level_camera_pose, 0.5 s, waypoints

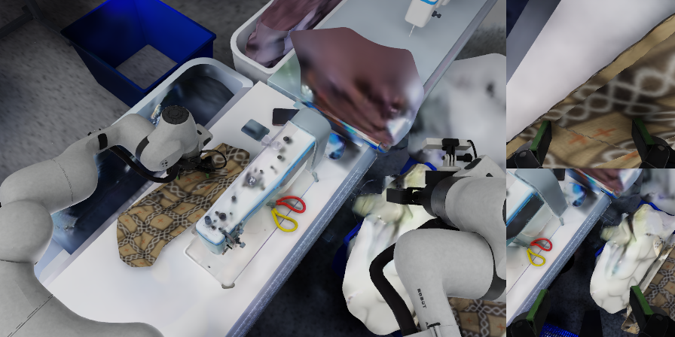R 346 752 363, -2 86 51, 100 2 0, 86. L -201 1131 606, -1 100 0, 100 1 7, 86. Camera 1161, 0 87 49, 100 0 0
R586688341498586551600502500086 L450783401499600500600501507086

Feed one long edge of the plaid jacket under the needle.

L447787400500600500599500515086
